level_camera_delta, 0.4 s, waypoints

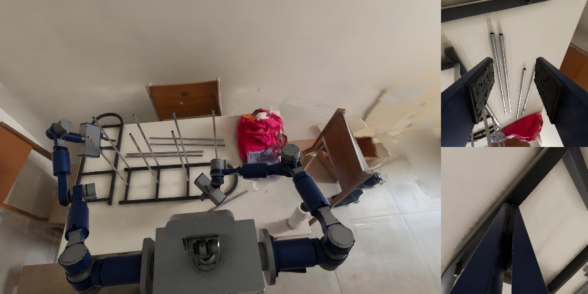R -108 1199 484, -24 95 20, -71 -31 64, 0. L -594 1086 716, 39 85 36, -1 -38 92, 39. Camera 1228, -2 84 54, 100 3 0

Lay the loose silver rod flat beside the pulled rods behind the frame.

R501483498500500499536 L501496502500500499499
